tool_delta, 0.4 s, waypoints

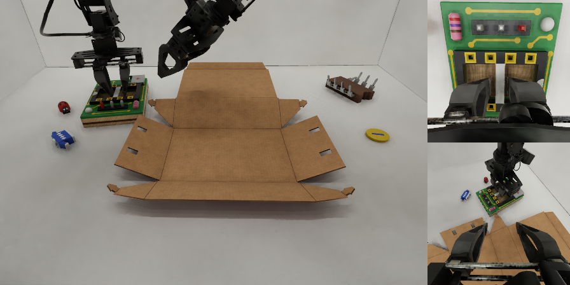R -83 188 522, -63 72 29, 40 -1 92, 67. L -241 282 592, 1 100 1, -99 1 -16, 21. Camera 320, -1 60 80, 100 1 0

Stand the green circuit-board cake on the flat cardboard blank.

R499501498500500500500 L502502500499501500479
